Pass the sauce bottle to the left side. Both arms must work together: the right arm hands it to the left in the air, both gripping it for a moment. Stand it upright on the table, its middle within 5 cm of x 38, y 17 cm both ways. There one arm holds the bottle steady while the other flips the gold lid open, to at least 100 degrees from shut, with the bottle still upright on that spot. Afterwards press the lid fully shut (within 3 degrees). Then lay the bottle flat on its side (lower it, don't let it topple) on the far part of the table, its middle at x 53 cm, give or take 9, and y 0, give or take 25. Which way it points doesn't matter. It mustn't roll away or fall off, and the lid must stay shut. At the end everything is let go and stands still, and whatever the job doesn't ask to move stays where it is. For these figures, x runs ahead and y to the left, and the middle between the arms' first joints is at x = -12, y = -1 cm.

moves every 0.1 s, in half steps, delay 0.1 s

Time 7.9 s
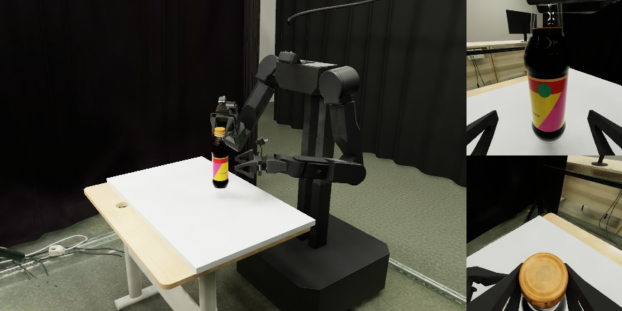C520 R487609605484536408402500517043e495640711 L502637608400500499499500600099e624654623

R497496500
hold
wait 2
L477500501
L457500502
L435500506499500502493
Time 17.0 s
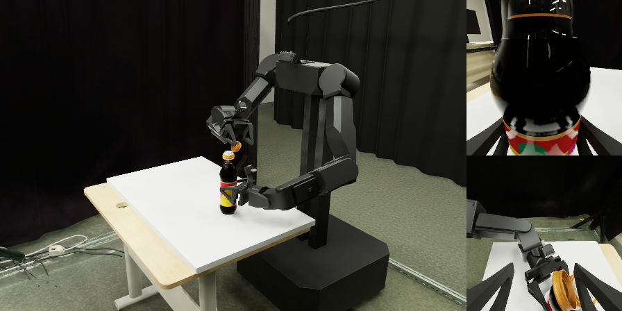C520 R511610583540541418414487452067e482621692 L493649581414497551551501586063e602632579

R500498507 L504516498
R499498504 L505516496
L505516496
L505516496
L505516496
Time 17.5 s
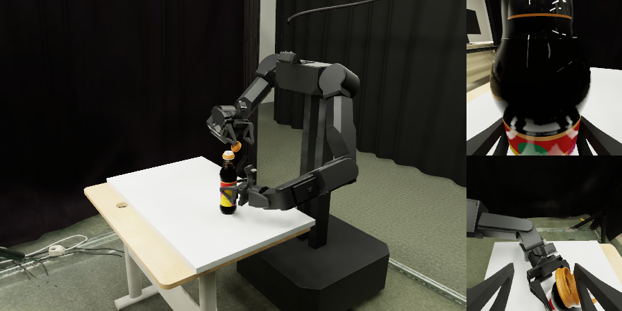C520 R511610584540541418414487451067e482621693 L493649581414497551551501586063e602632579

L505516496
R483500496 L504516498
R466500489 L504516498
R445500481 L504516498
R430498475 L506516499
R428494467502506501500 L505516496
R435496460 L506516499
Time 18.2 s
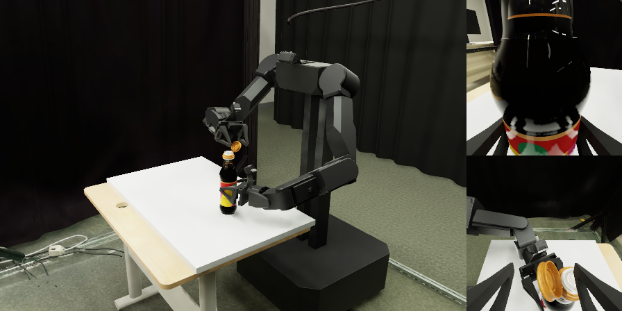C520 R504611581541541419414487450067e479618692 L493649581414497551551501586063e602632579

R442496454 L507516497
R450492456 L507516497
R466492464 L506516499
R470496469 L506516499
R472498471 L506516499
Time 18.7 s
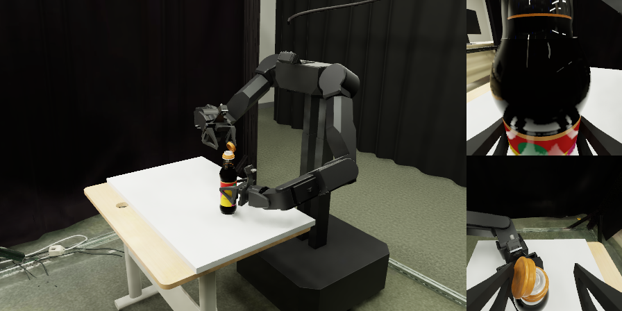C520 R495611575541541418414488451067e477611688 L493649581414497551551501586063e602632579

R473496472 L506516499
R483494479 L506516499
R487500484 L506516499
R490502483 L506516499
R488502482 L506516499
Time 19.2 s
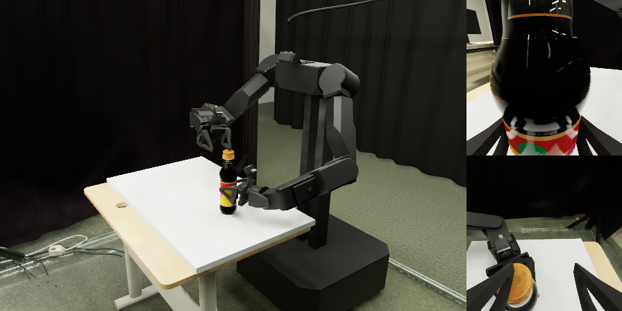C520 R491612572540540418413489452067e476608685 L493649581414497551551501586063e602632579

R493504485 L506516499
R495510489 L506516499
R497512490 L506516499
R497512493 L506516499
R497512493 L506516499
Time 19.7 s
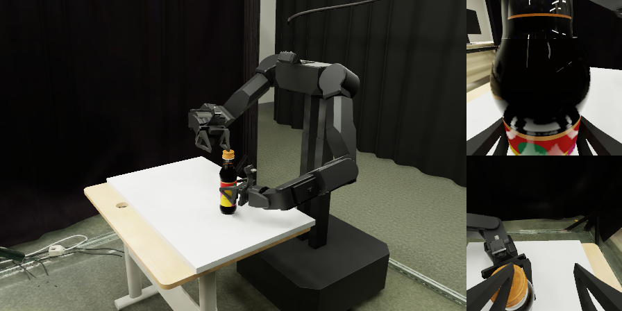C520 R490612571540539417413488452067e476607685 L493649581414497551551501586063e602632579

R499512492e495486494 L506516499
R497510493 L506516499
R496512495507500505500 L506516499
R495510497 L506514499
R494510498 L506514499
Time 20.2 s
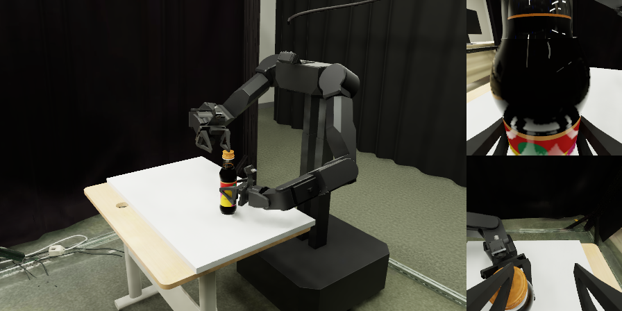C520 R490612570540540418414487451067e476606684 L493649581414497551551501586063e602632579

R496510499 L506514499
R495508497 L506516499
R492490504 L506516499
R489476512 L506514499
R485466536500504500500 L506514499
R476458559497506500500 L506514499
R478454570492506497500 L506514499
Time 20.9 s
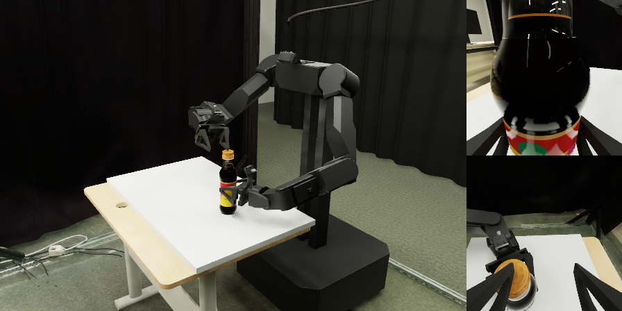C520 R487609576538544419412489453067e474607689 L493649581414497551551501586063e602632579

R487472571493508495500 L506508499
R496478573496508495500 L506498499497500493490
R496478575496506495500 L506490502497500493490
R497478547493502500500 L508492503
R497480547494504498500 L504486498493500493490
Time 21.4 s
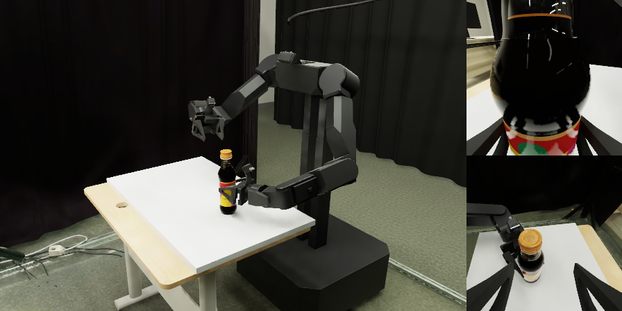C520 R482608592533544416409492460067e472613705 L492649580413502550550499587063e602632579

R495484560496508495500 L497478493488496482490
R492488578495508494500 L494470488484496481490
R491490552495506497500 L500470493487498494490
R496484548496504499500 L494474491490498493490
R502480557495506497500 L488476489488496486490
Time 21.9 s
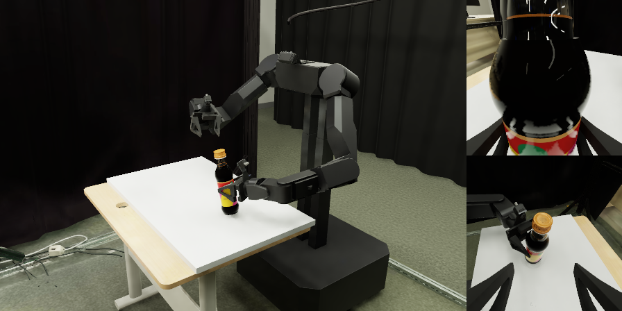C520 R480608604529543415406496466067e472617718 L491649578413520545545497589063e602632578

R489486578495508497500e512522574 L482474487484496484490
R491492555497506498500 L487472494489500495490
R497484542495506497500 L483472493487498491490
R502480550495504497500 L474476484483494479490
R496488558497506498500 L467476484481494475490
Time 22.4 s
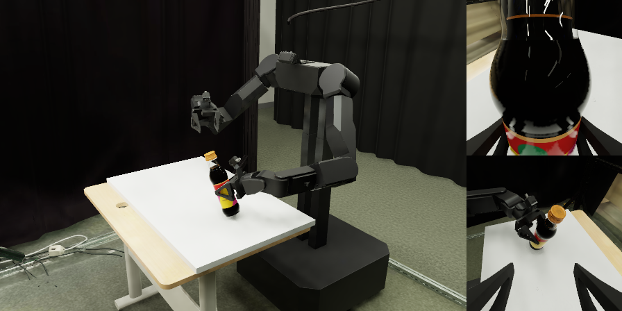C520 R478607618526542413404500471067e474619728 L488651573417543536538497592063e599629576

R490492549498506499500 L464476489483494476490
R504486522 L463476494486494475490
R507484507 L460476499487494476490
R508486503 L456478496487496476490
R508486503 L457478492487496476490
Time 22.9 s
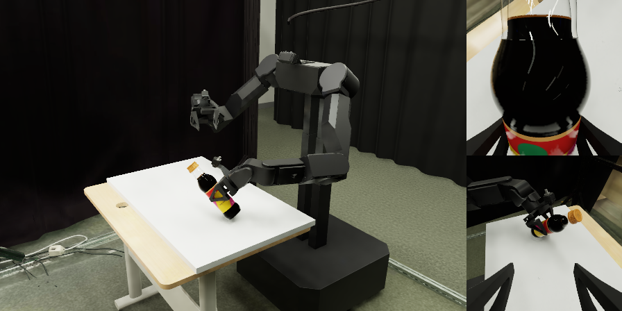C520 R476608624523543413403500474067e475620735 L483655569434572522529498596063e589625574

R508486503 L459478486488494475490
R503492502 L456476486488494475490
R500496503 L454476490487496476490
L452474491489496478490
L455476491489498478490
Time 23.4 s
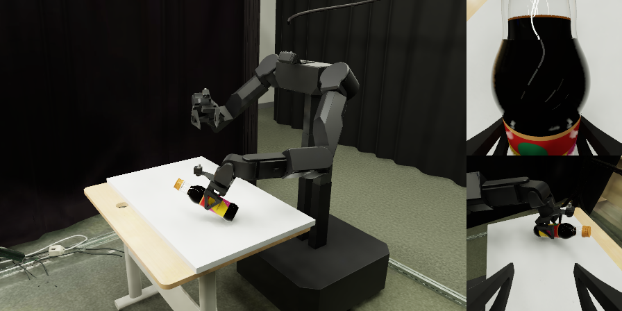C520 R477606624524542412404500474067e475620735 L479662565462592511521497598063e574618574

L458480490490498476490
L465486495489500473490
L470490498491502474490
L471480499494504488490
L472474498495504494490e461454500
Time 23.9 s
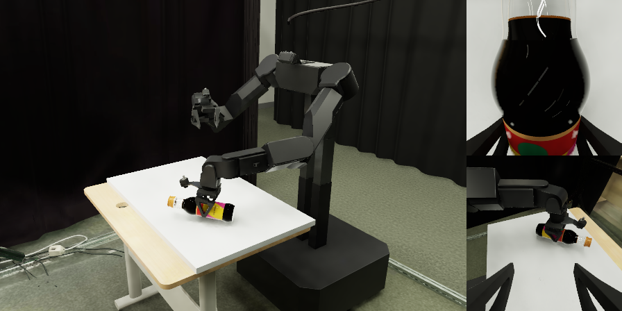C520 R477606624524542412403500474067e475620735 L477668564489599505518497598063e559610576

L475478494491504491490e461452500
L476474493492504497490
L472474502497504505490
L472476502496504509490
L474482502496504509490
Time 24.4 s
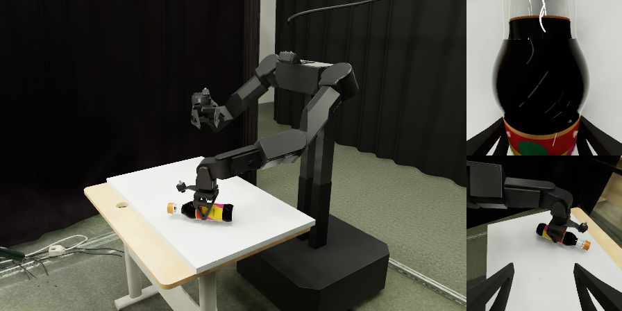C520 R477606624524542412403500474067e475620735 L477669563495600503517498598063e554605577

L477482506497504508490
L479488505498504506490
L478492507498504506490
L481492506498504506490
L485492507499504504490
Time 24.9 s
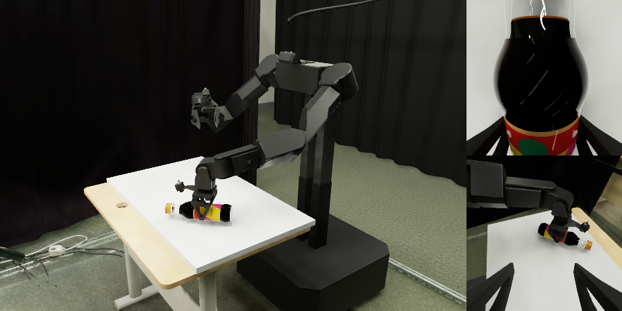C520 R477606624524542412403500474067e475620735 L475669562493600502517499599063e553605577

L487492508e494488498
L488492506
L492494504496506502490
L493494503
L493494503
